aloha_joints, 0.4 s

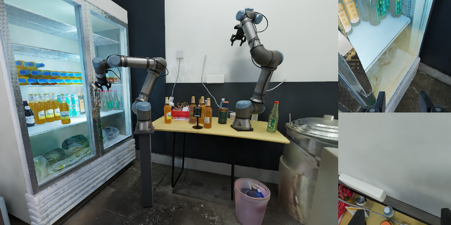R joints -71 -76 -42 -121 83 16, 339 -487 706, 55 4 -83, 2 -100 -3, 87. L joints 23 -65 -115 -104 48 110, 185 787 297, 70 9 -71, 14 -99 1, 45. Camera -1278 287 362, 98 -6 -20, -6 -100 -1
[0.409, -1.126, -2.004, -1.820, 0.837, 1.921, 0.51, -1.242, -1.320, -0.737, -2.109, 1.448, 0.284, 1.00]

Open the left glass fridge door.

[0.601, -1.336, -1.979, -1.900, 0.671, 2.188, 0.50, -1.242, -1.320, -0.737, -2.109, 1.448, 0.284, 1.00]
